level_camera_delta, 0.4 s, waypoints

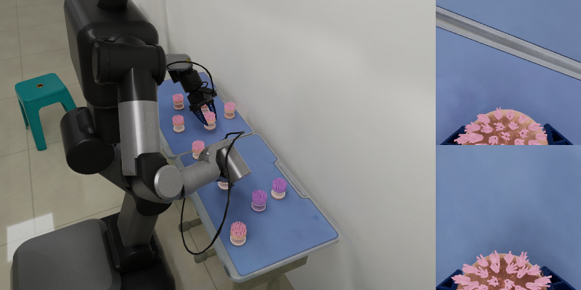R 23 929 878, -3 82 58, 100 1 5, 50. L -39 928 1225, 42 82 -39, -67 0 -74, 50. Camera 997, 0 66 75, 100 0 0

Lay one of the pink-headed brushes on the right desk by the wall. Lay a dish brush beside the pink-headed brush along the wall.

R507477508500499499488 L505478495501501499489
